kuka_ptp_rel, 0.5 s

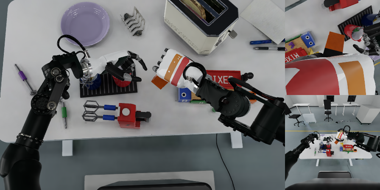R joints 65 -30 32 100 -129 37 -2, 448 -48 271, 18 17 -97, 40 89 23, 41, tips -51 102 197, -57 162 213, -55 106 159, -75 108 152, -96 111 146. L joints -54 14 -50 -50 51 -47 14, 455 28 257, -31 -94 15, 77 -34 -53, 48, tips 34 102 189, 38 182 197, 42 129 142, 58 138 132, 77 146 123. Camera 166 35 1075, 26 -1 -97, -3 -100 0

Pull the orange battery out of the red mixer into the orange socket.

R: PTP_REL {A1 3.38, A2 1.64, A3 -1.47, A4 -1.66, A5 -1.17, A6 0.60, A7 1.46}
R: GRIP(21.8)
L: PTP_REL {A1 -2.96, A2 -1.62, A3 4.62, A4 4.05, A5 -5.28, A6 0.79, A7 -0.70}
L: GRIP(46.8)
